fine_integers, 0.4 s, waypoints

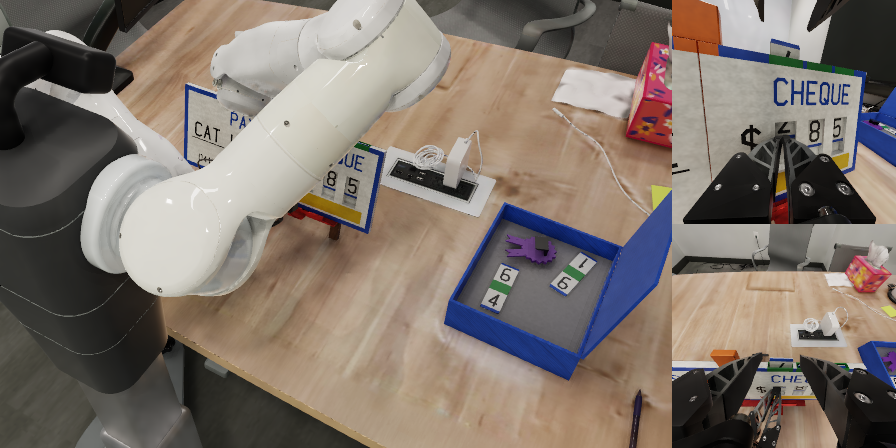R 466 -79 253, 68 0 -73, 0 -100 1, 47. L 439 -74 126, 91 -37 -21, -35 -93 11, 0. Camera -346 -552 1009, 59 31 -74, 47 -88 0
46592,-7858,25292,29187,98,11441,4741,43896,-7357,12634,22058,-3019,17433,0

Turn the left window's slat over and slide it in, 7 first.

47179,-7916,24609,29205,80,11425,4776,44275,-7409,14146,22036,-2983,17435,0
